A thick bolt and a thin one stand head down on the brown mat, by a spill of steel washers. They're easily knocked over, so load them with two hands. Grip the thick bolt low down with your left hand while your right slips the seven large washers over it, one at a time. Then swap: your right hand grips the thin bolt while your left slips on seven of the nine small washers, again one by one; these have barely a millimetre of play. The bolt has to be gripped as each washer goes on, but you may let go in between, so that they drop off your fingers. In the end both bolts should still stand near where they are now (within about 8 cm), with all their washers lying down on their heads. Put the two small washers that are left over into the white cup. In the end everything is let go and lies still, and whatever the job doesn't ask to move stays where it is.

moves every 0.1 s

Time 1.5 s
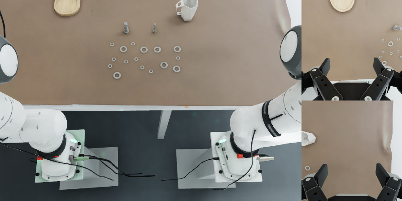C568 R619651449502599516600499492087e606612323 L403661433504600499600496498087e401612316

R497503499500500500470 L503503500499498499467
R494505498500500500470 L505506500498496498467
R487513495499499500473 L511514500496490494469
R479520492499499500491 L518521499494485491486
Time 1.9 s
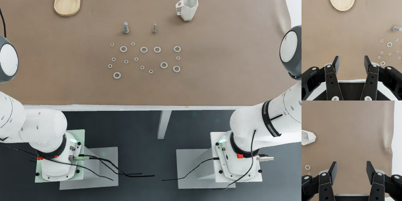C568 R618653449502599514600499493058e606612322 L404663433506600497600494503054e401612317

R472527488 L521525499492483488500
R467531485500499500500 L521526500492482488500
R470528482 L518522501493484489500
R470527479500499500500 L517520501493484490500
